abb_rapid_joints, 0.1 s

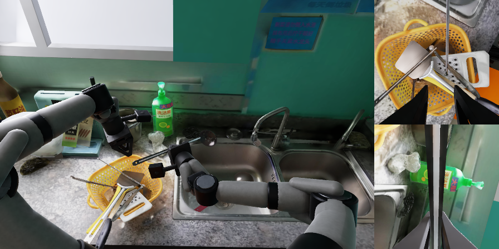R joints -64 35 -79 -119 -25 51 -9, 512 54 359, 86 39 -33, 25 24 94, 11. L joints 21 146 59 -108 83 47 -69, 460 195 396, -4 -28 -96, -89 -42 16, 29. Camera -88 23 978, 76 -2 -65, 1 -100 3
T_ROB_R: MoveAbsJ [-64.1,34.7,-78.9,-119.3,-25.1,51.3,-8.7], vmax, fine, tool0;
T_ROB_R: g_MoveTo 11.2;
T_ROB_L: MoveAbsJ [20.6,146.2,59.2,-108.5,83.1,47.0,-69.2], vmax, fine, tool0;
T_ROB_L: g_MoveTo 28.7;

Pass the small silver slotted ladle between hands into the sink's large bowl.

T_ROB_R: MoveAbsJ [-58.3,42.5,-72.6,-120.7,-15.8,46.5,-10.7], vmax, fine, tool0;
T_ROB_R: g_MoveTo 0.0;
T_ROB_L: MoveAbsJ [19.0,145.9,57.1,-108.9,74.9,41.0,-72.4], vmax, fine, tool0;
T_ROB_L: g_MoveTo 29.9;
